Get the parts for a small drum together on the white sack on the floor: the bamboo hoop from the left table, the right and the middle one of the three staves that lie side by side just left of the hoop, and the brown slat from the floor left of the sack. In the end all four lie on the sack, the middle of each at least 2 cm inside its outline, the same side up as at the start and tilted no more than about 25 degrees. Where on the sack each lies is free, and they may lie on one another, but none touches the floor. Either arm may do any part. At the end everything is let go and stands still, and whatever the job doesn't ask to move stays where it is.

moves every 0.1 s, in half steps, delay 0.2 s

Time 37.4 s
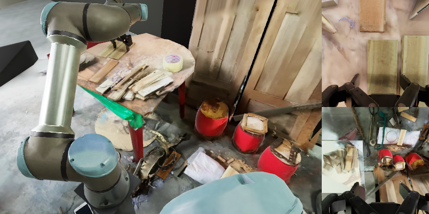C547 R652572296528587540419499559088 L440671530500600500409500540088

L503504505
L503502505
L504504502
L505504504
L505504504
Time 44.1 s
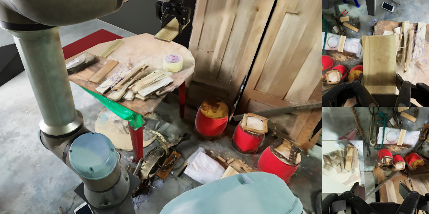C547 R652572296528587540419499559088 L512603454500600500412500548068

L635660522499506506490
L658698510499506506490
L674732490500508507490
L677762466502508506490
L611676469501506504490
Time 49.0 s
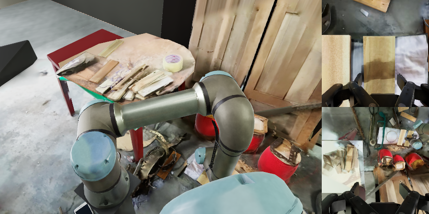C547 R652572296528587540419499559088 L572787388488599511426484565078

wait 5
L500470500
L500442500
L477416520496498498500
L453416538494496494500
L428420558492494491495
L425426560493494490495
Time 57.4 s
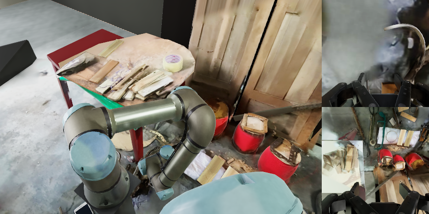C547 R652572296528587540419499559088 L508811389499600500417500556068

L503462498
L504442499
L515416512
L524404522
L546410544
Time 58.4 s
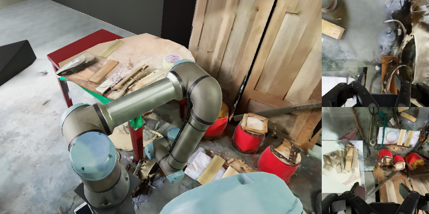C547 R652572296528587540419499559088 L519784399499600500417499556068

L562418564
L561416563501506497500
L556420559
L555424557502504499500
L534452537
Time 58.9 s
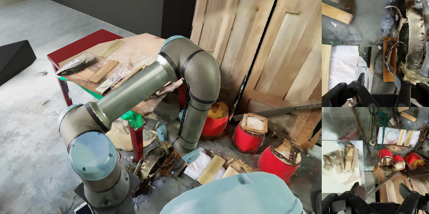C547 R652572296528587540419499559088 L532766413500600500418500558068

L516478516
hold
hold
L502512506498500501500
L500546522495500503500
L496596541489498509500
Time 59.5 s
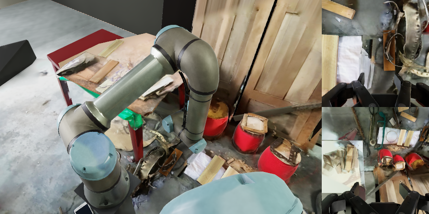C547 R652572296528587540419499559088 L538759419500600500419500559068

L488638554484496513500
L478660561483496514500
L465666555482496512500
L458654545481496511500
L460626529484496508500
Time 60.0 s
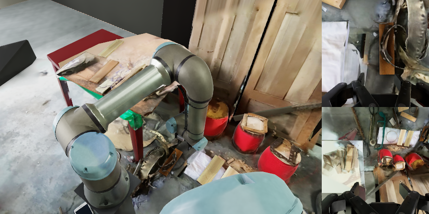C547 R652572296528587540419499559088 L535784430492599491418499557068

L471580517489498505500
L486536507
L497510502
hold
hold
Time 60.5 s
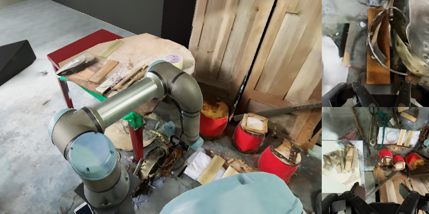C547 R652572296528587540419499559088 L529805435487597481417500556068

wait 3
L500504500
L500506500
L500506500
L502504499
L502504499
L500504500
L499506498
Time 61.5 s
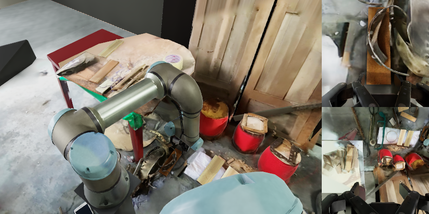C547 R652572296528587540419499559088 L529807435488597481417500556068

L499506498
L500506500
hold
L500504500
L499504498
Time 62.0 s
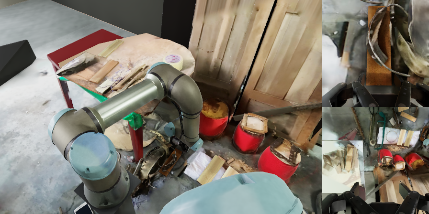C547 R652572296528587540419499559088 L529808435488597481417500556068

L500504500
L501504502
L500506500
L499506498
L500504500
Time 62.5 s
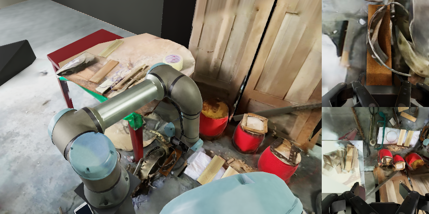C547 R652572296528587540419499559088 L529809435488597481417500556068

L501504502
L500504500
L499506498
L500506500
L500506500
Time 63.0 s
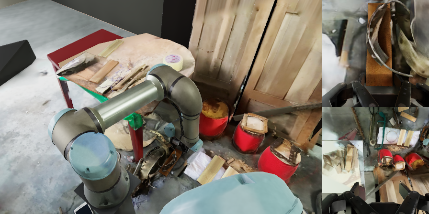C547 R652572296528587540419499559088 L529810435488597481417500556068

hold
hold
hold
hold
L500500500500500500460
L500500500500500500460
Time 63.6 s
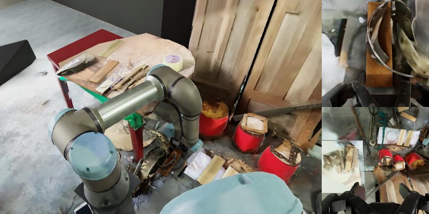C547 R652572296528587540419499559088 L529811435488597481417500556068

L500500500500500500460
L500500500500500500460
L500500500500500500460
L500500500500500500460
hold
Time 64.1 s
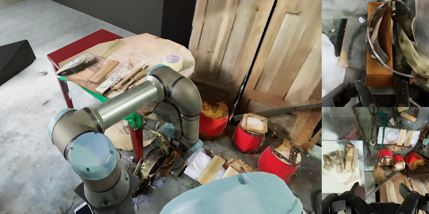C547 R652572296528587540419499559088 L529811435488597481417500556059

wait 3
L511494498500498500490
L521490496500494500490
L532490493500490500490
L535490495500488500490
L526494499500492500490
L525494498500494500490
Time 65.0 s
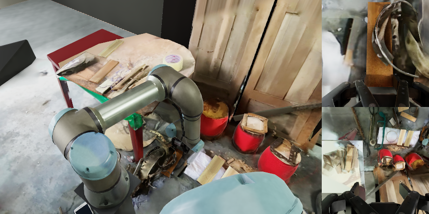C547 R652572296528587540419499559088 L532810434488597480415500552059

L529494497502492499490
L525496498502492499490
L526496499502492499490
L529496500500492500490
L524498496500494500490
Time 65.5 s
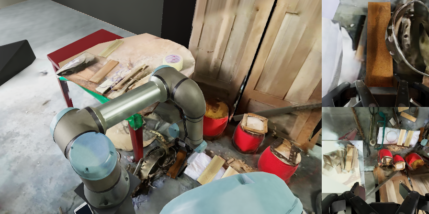C547 R652572296528587540419499559088 L537809433489597480412500547059

L517484496500496500490
L512472497500496500490
L513448498
L508434502
L504408502
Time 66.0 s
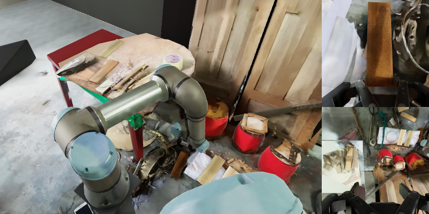C547 R652572296528587540419499559088 L541806432490597480410500543059

L505392504
L505384504
L504390502
L501430502
L501468502
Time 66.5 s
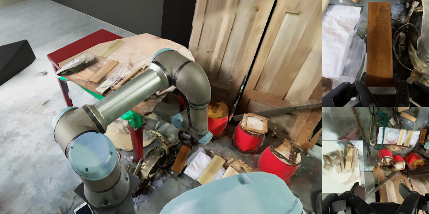C547 R652572296528587540419499559088 L542785432490597479409500542059

L501498502
hold
L538502489501510502490
L616508458503532505490
L687514423506552508490
L672512419504550507490
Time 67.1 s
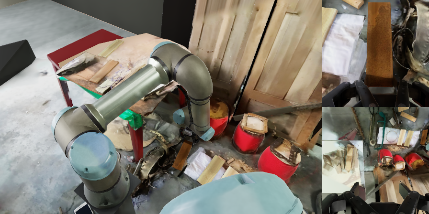C547 R652572296528587540419499559088 L546779431489597480411499546059

L590506452502526503490
L523500487501508502490
hold
hold
hold
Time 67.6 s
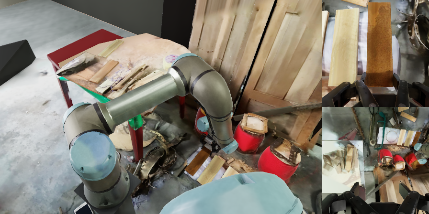C547 R652572296528587540419499559088 L571781420481597486425495566059

hold
L500506500
L500514500
L500518500
L500516500
L500510500500500500514
L500506500500500500511
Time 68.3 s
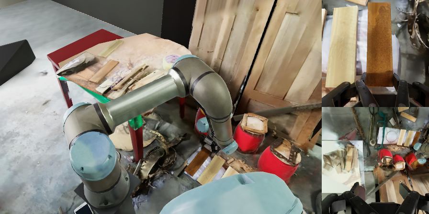C547 R652572296528587540419499559088 L570783420481597486425495566059

L500502500500500500511
L498500501500500500506
hold
hold
hold
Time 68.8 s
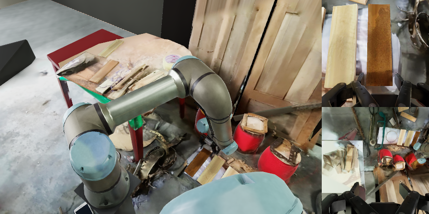C547 R652572296528587540419499559088 L570784420481597486425495566070

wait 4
L504468495
L506438491
L520406465506500491507
L531400443510500483507
L539400421514500478513
L540402420515500480507
L539408421514500481511
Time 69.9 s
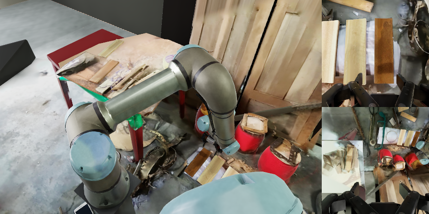C547 R652572296528587540419499559088 L572771414485598489425496566077

L538412424514502481505
L525446454508502487500
L513476479504500495500
hold
hold
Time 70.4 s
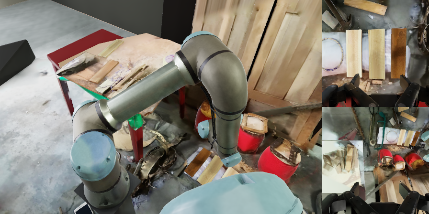C547 R652572296528587540419499559088 L580751398500600500425500566088

hold
hold
hold
hold
hold
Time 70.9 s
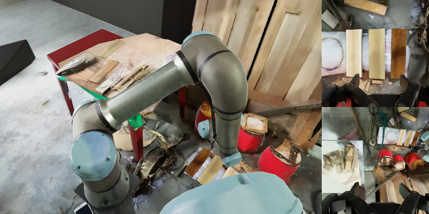C547 R652572296528587540419499559088 L580751398500600500425500566088

hold
hold
hold
hold
hold
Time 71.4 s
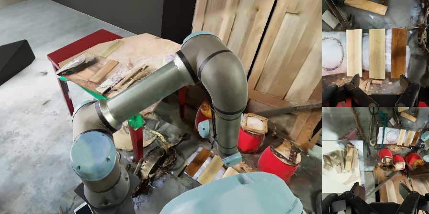C547 R652572296528587540419499559088 L581751398500600500425500566088

hold
hold
hold
hold
hold
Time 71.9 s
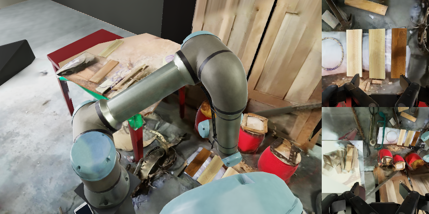C547 R652572296528587540419499559088 L581751398500600500425500566088

done
